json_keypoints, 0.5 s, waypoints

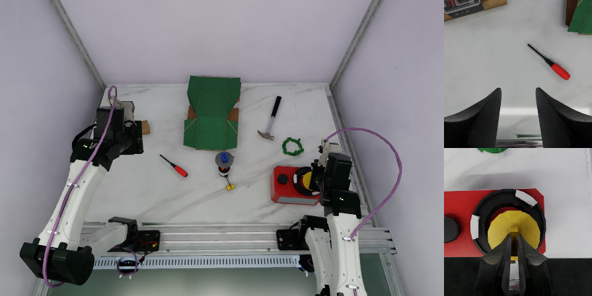R 180 -336 149, 72 -12 -68, -14 -99 3, 9. L 267 277 238, 70 0 -71, 0 -100 0, 44. Camera -184 -6 960, 51 -1 -86, -1 -100 0
{"right": {"points": [93.2, -321.6, 230.0, 182.0, -322.1, 148.1, 178.1, -350.8, 149.0]}, "left": {"points": [182.4, 276.9, 323.5, 266.6, 245.0, 238.1, 266.5, 308.5, 237.9]}}

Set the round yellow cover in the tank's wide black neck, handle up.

{"right": {"points": [98.0, -322.1, 233.1, 188.8, -326.7, 154.2, 186.1, -346.5, 154.8]}, "left": {"points": [182.8, 276.4, 324.0, 266.8, 244.9, 238.2, 266.5, 308.3, 238.0]}}
